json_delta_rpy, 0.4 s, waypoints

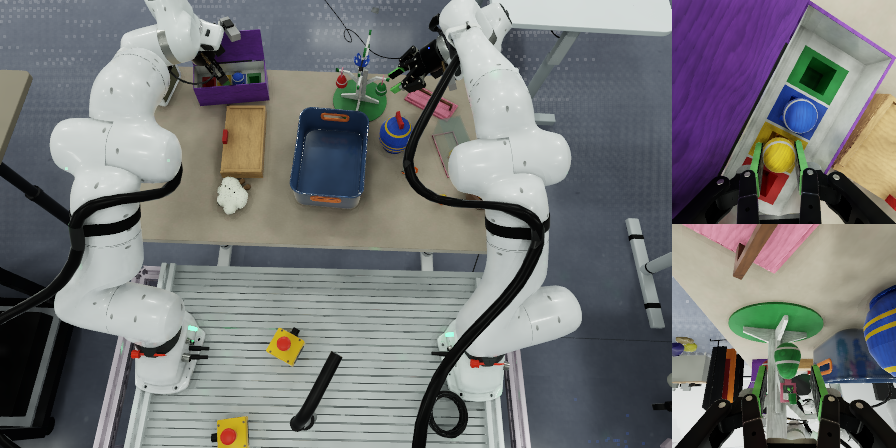R 715 -186 101, -9 71 -70, -99 -10 2, 50. L 737 331 64, 12 -21 -97, -79 -61 3, 36. Camera -184 -23 1149, 39 0 -92, 3 -100 2

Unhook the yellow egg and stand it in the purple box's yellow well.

{"right": {"position": {"x": -0.1, "y": 5.9, "z": -4.8}, "rotation": {"roll": 0.2, "pitch": -0.6, "yaw": 0.0}}, "left": {"position": {"x": 1.0, "y": -0.2, "z": -2.4}, "rotation": {"roll": 0.2, "pitch": 0.2, "yaw": 0.0}, "grip": 0.49}}
